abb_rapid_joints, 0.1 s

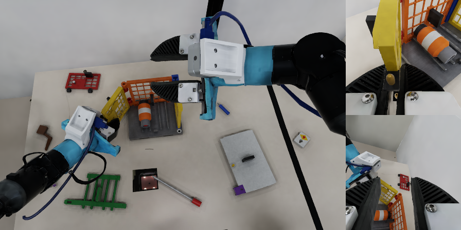R joints 7 91 -84 68 64 -110, 372 -28 326, 31 88 -36, 89 -13 43, 39. L joints -14 100 -41 48 -25 -33, 406 116 61, 67 -48 -57, -58 -82 1, 8. Camera 119 -21 686, 41 -5 -91, -13 -99 0
T_ROB_R: MoveAbsJ [7.2,91.1,-83.9,68.0,63.5,-110.0], vmax, fine, tool0;
T_ROB_R: g_MoveTo 38.7;
T_ROB_L: MoveAbsJ [-13.9,100.2,-40.9,48.1,-25.2,-32.7], vmax, fine, tool0;
T_ROB_L: g_MoveTo 7.9;

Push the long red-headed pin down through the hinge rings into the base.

T_ROB_R: MoveAbsJ [11.2,90.1,-80.6,61.5,63.0,-99.8], vmax, fine, tool0;
T_ROB_R: g_MoveTo 45.4;
T_ROB_L: g_MoveTo 0.0;
